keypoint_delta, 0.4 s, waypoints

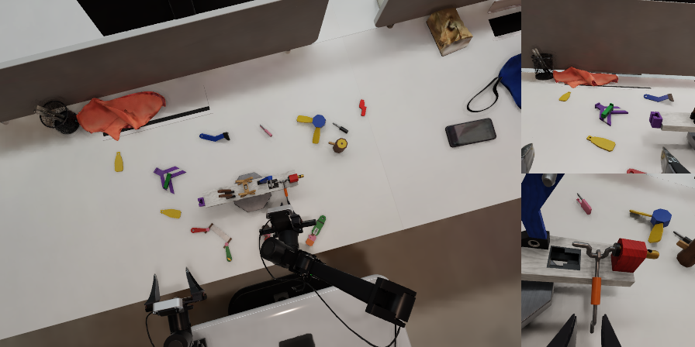R 78 1253 104, -2 48 88, 95 -27 17, 19. L -249 1179 -97, -21 2 98, 98 -5 21, 88. Camera 1353, 0 99 16, 100 0 0

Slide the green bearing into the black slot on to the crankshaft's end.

R502498498498502498507499499 L500500500
